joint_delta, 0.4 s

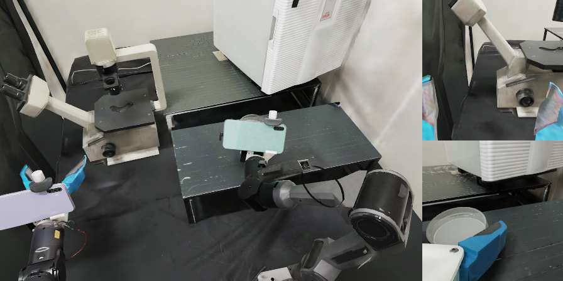R joints 41 81 -30 78 -63 94, 411 -279 172, 87 -45 -21, -46 -89 -1, 121. L joints 10 63 -19 10 -36 132, 425 283 204, 100 -3 -7, -3 -100 0, 109. Camera -115 31 776, 63 -20 -75, -31 -95 -1

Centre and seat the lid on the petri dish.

R504483488520502463486 L514499494504492491499
